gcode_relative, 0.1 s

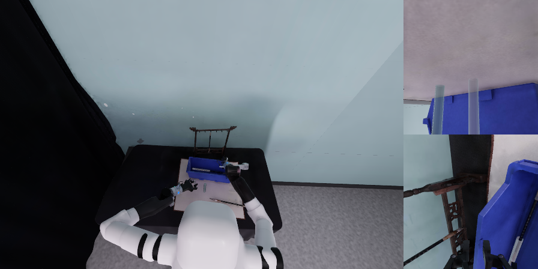R 615 -87 172, 69 14 -71, -71 -1 -70, 18. L 450 110 102, 60 -65 -47, 73 68 0, 24. Camera -97 33 1262, 66 4 -75, 9 -100 2

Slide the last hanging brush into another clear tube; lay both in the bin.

T1 G91 G1 X5.6 Y5.6 Z9.0 A-5.2 B-3.2 C3.9 S18.9
T2 G91 G1 X-1.7 Y-0.2 Z12.2 A0.0 B0.3 C0.0 S0.0
